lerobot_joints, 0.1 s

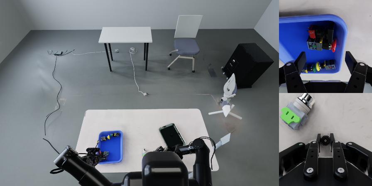R joints 74 -14 -25 93 110 -17 30, 307 -47 19, 25 28 -93, 75 -66 0, 21. L joints -97 54 78 -112 54 24 6, 262 392 85, 44 -3 -90, -1 100 -4, 78. Camera -44 71 1294, 62 1 -78, 2 -100 0
{"right_j1.pos": 73.9, "right_j2.pos": -14.0, "right_j3.pos": -24.8, "right_j4.pos": 93.5, "right_j5.pos": 109.8, "right_j6.pos": -17.1, "right_j7.pos": 30.3, "right_grip.pos": 24, "left_j1.pos": -97.1, "left_j2.pos": 54.2, "left_j3.pos": 78.2, "left_j4.pos": -111.9, "left_j5.pos": 54.4, "left_j6.pos": 23.6, "left_j7.pos": 5.8, "left_grip.pos": 89}

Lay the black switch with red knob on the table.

{"right_j1.pos": 73.9, "right_j2.pos": -14.0, "right_j3.pos": -24.8, "right_j4.pos": 93.4, "right_j5.pos": 109.8, "right_j6.pos": -17.1, "right_j7.pos": 30.3, "right_grip.pos": 1, "left_j1.pos": -93.0, "left_j2.pos": 52.2, "left_j3.pos": 75.8, "left_j4.pos": -110.7, "left_j5.pos": 53.8, "left_j6.pos": 25.5, "left_j7.pos": 6.6, "left_grip.pos": 89}
